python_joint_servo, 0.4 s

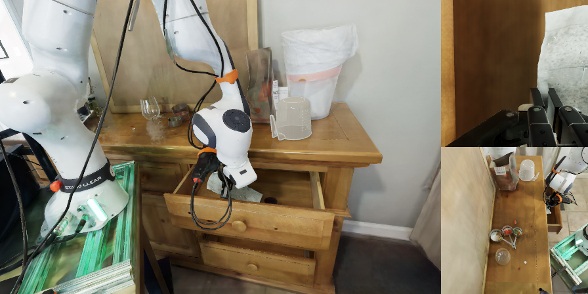R joints -8 29 2 -143 62 157 -33, 379 -7 -148, -3 38 -92, 55 78 31, 9. Camera 218 -586 349, 24 86 -46, 94 -32 -11
arm.servo_j([-0.139, 0.514, 0.038, -2.502, 1.083, 2.739, -0.580])
arm.gripper.move(0.009)

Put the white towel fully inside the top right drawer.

arm.servo_j([-0.137, 0.503, 0.035, -2.509, 1.082, 2.736, -0.577])
arm.gripper.move(0.003)
